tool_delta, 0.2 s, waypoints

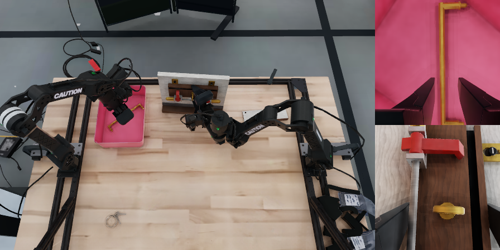R 19 892 536, -47 0 88, -1 -100 0, 70. L -269 983 511, 14 99 10, 64 -1 -77, 21. Camera 1041, -1 91 41, 100 1 0

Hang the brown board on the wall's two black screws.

R500495500500500499459 L500500500500500500499
